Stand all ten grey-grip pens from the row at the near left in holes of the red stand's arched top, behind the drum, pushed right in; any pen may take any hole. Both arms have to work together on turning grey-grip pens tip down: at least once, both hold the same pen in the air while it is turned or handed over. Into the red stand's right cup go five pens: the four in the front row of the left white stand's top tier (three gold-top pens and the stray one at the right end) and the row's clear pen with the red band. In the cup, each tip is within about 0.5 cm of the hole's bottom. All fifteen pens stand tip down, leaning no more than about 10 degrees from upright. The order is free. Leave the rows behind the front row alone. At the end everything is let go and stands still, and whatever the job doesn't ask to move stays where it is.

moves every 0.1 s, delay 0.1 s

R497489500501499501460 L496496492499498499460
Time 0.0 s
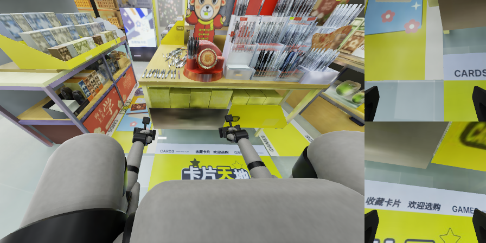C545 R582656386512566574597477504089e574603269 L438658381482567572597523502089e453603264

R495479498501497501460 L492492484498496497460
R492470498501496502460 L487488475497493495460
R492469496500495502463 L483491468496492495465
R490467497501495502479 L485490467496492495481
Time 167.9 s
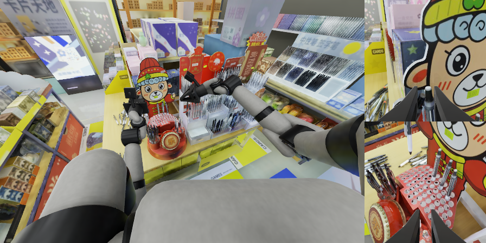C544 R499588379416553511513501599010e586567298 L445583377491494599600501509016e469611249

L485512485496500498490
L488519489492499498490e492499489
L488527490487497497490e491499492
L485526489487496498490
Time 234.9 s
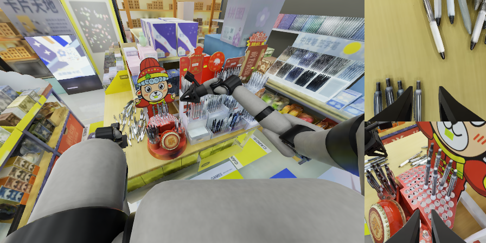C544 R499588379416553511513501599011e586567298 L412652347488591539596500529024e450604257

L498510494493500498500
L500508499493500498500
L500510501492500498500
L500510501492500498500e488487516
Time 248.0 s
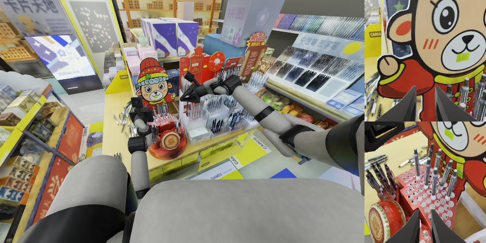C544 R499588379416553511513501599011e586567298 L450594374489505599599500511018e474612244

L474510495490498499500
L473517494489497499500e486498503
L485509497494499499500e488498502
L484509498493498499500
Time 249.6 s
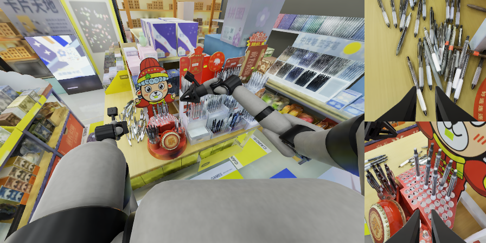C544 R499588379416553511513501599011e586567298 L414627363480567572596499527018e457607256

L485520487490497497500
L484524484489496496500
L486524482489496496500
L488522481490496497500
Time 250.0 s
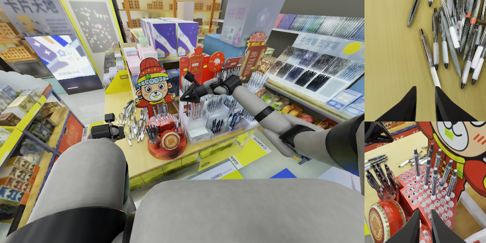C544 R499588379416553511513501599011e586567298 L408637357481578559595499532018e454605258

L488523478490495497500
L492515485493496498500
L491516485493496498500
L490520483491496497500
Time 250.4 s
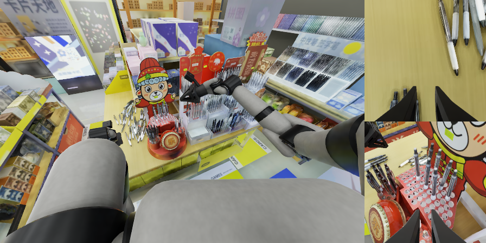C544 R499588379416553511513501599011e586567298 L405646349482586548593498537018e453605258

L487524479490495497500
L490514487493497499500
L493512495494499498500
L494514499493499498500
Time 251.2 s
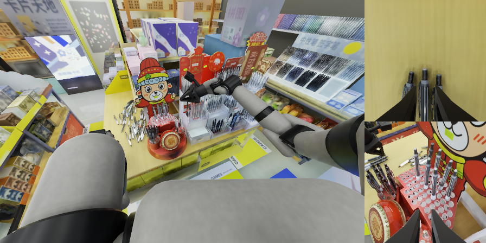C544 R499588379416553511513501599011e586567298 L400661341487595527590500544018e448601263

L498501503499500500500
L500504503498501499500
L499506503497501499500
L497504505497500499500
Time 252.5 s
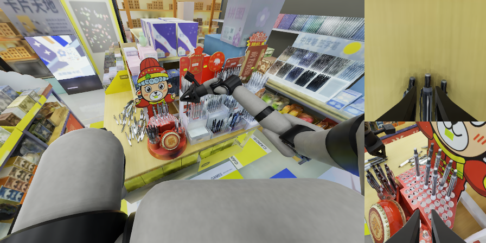C544 R499588379416553511513501599011e586567298 L399665341490597521590500544018e446598268

hold
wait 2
L498500505
L496500511
L496499514
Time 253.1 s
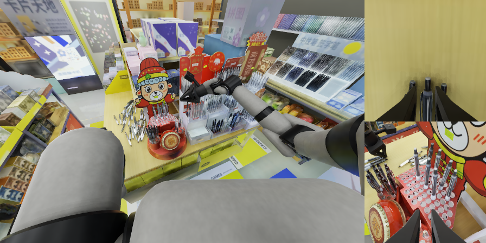C544 R499588379416553511513501599011e586567298 L399666342490597521590500544018e445597269

L496497513
L496498510
L498502505
L499504503
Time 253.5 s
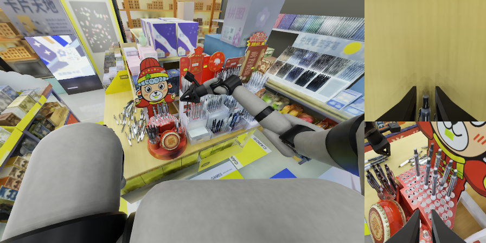C544 R499588379416553511513501599011e586567298 L397666347489597522590500544018e444594274

L500504501
L501504500
L501505501
L502504501
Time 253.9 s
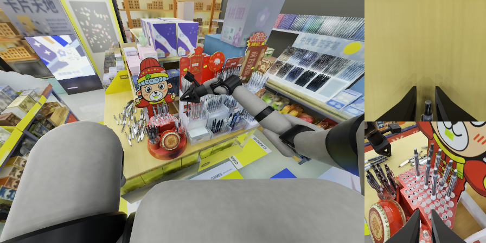C544 R499588379416553511513501599011e586567298 L396667347489597522590501544018e444593275

L502502501
hold
hold
hold
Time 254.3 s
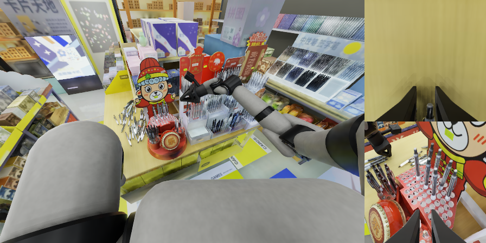C544 R499588379416553511513501599011e586567298 L396668347489597521590501544018e444593275

hold
L502499501
L504499502
L504499501
L503499499
L501499496
L502500493
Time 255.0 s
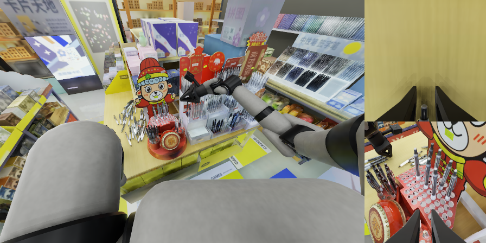C544 R499588379416553511513501599011e586567298 L397667348489597523590500543018e445593275

L504503488
L505503488
L504502489
L503501489
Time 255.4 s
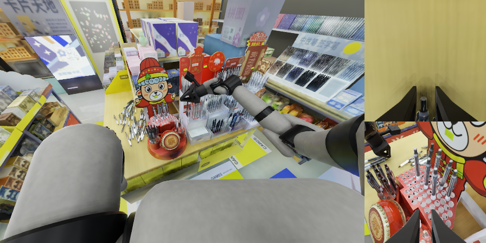C544 R499588379416553511513501599011e586567298 L398667346488597522590501543018e446595273

L504502489
L505503490
L505504491
L503502494
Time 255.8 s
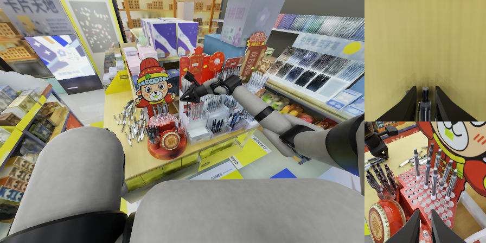C544 R499588379416553511513501599011e586567298 L399668343488597522590502543018e446597270

L502501496e497498499
L501500497
L500501497
L499501496
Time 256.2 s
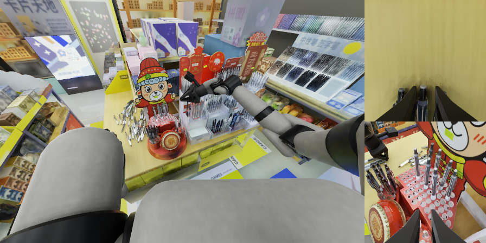C544 R499588379416553511513501599011e586567298 L401668343489597523590500543018e446597269

L501500497
L501501498
hold
hold
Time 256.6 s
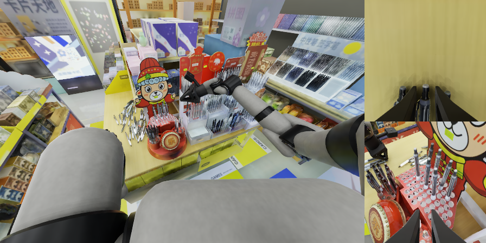C544 R499588379416553511513501599011e586567298 L401668343489597522590500543018e446598269

hold
L500500500499500499500
L500501500
L499501500500500500483
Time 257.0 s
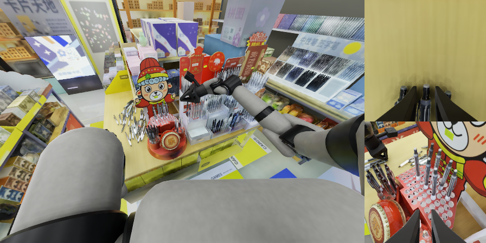C544 R499588379416553511513501599011e586567298 L400668343489597521590500544017e446597269

L500501500500501500483
L501501500500501500490
L501501500500500500490
L501501500500500499490
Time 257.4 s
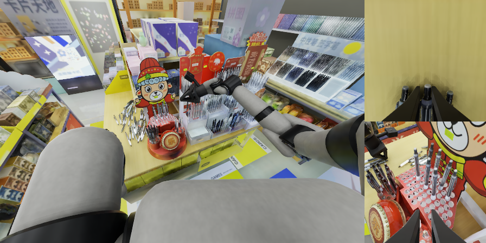C544 R499588379416553511513501599011e586567298 L400669342489597521590501543011e446597269

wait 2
L500493501504500501490
L500486502507500503490
L504474505513501505490
L508464510516502506490
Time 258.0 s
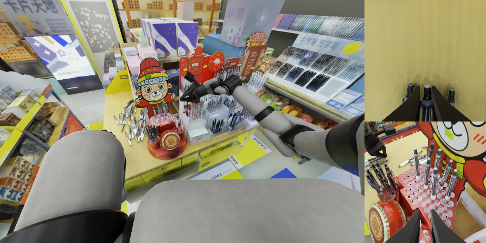C544 R499588379416553511513501599011e586567298 L399665343486595527590501543011e447599265

L517458515518504506490
L520456519519505506490
L523454521519505506490
L521454520519504507490
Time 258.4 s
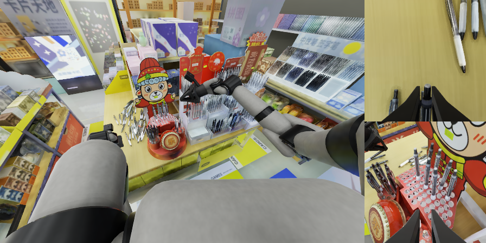C544 R499588379416553511513501599011e586567298 L405648349480584550593500537011e452605255

L522454520519505506490
L523456519519506505490e507504483
L522457517520506504490
L521458516520506505490
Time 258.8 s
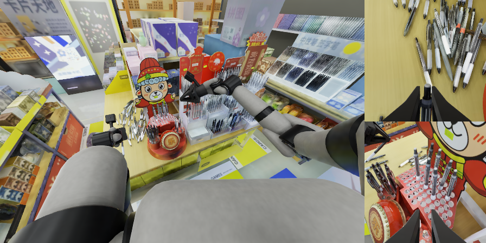C544 R499588379416553511513501599011e586567298 L413630357478566572595499530011e457608249

L521460514519507504490
L522460513519508503490
L521461512519508502490
L522463512520508502490
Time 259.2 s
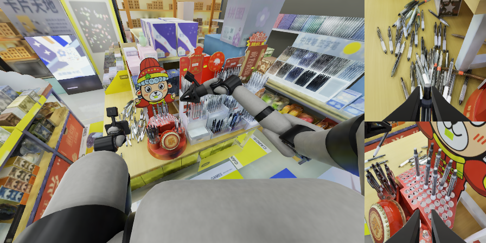C544 R499588379416553511513501599011e586567298 L420615363481543588598499521011e459609243

L522464510520508501490
L521464509519508501490
L521464509519508501490e497499494
L521463510520509501490e496498496
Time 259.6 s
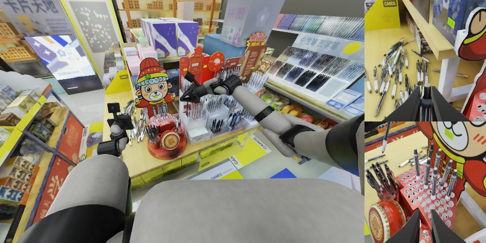C544 R499588379416553511513501599011e586567298 L428601367490517598599497511011e461610240

L525464509519509502490
L528465508518508502490
L534472506513506502490
L534481504507503502490
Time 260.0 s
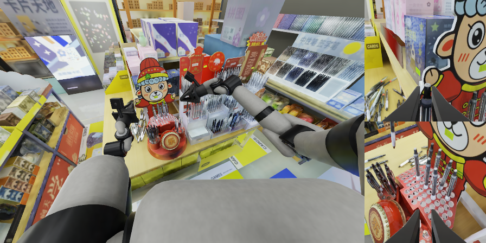C544 R499588379416553511513501599011e586567298 L439588370501492600600498499011e461610239

L535483503505502501490
L523483501504501501490
L522488501e496498502
L529490502e496498504
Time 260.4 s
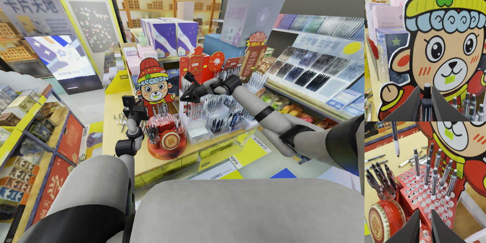C544 R499588379416553511513501599011e586567298 L451584371504487599600498495011e462610240

L539491504
L523490503
L521491509
L525493515
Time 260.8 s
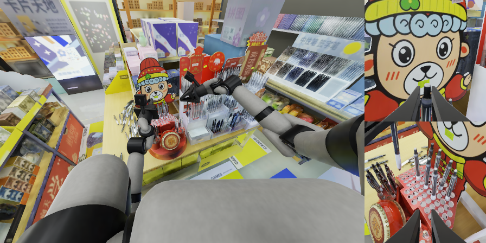C544 R499588379416553511513501599011e586567298 L463583373504487599600498495011e462610241

L535494519
L520493514
L517496513
L516501513e518500513
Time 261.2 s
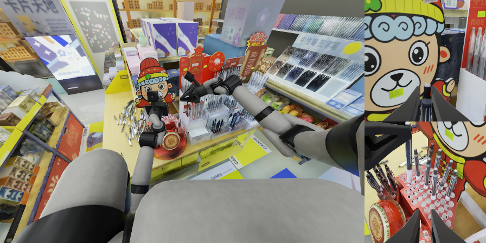C544 R499588379416553511513501599011e586567298 L473583378505487599600499495011e464610247

L521502513e522500512
L516497511
L512496508
L505498505
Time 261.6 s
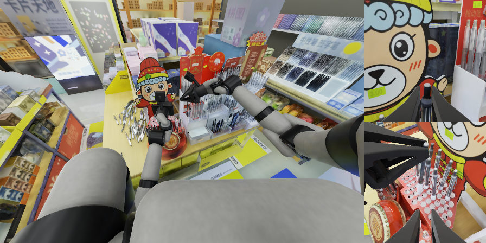C544 R499588379416553511513501599011e586567298 L480586382505488599600499495011e470610251

L500501502e514501500
L499503502e515501498
L499503501
L499505501
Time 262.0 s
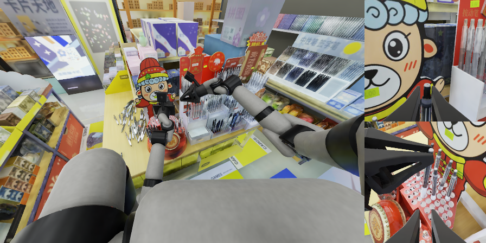C544 R499588379416553511513501599011e586567298 L481587383504487599600499496011e473610251

L499504501
L500503501
Le508500499
L500497500e508500500
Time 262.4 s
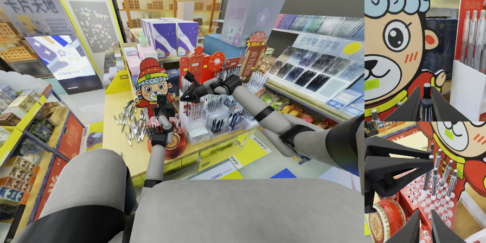C544 R499588379416553511513501599011e586567298 L480590384504487599600499496011e474610251

L500496500
L500495500
L500495501
L500495501
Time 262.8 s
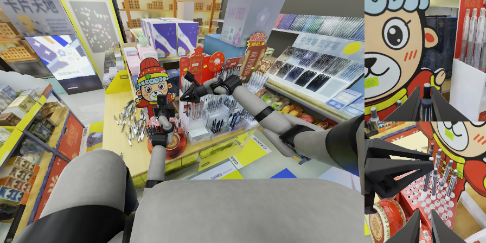C544 R499588379416553511513501599011e586567298 L481590384504487599600499496011e475611251

L500495501
L499497500
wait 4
L502501500
L504503501
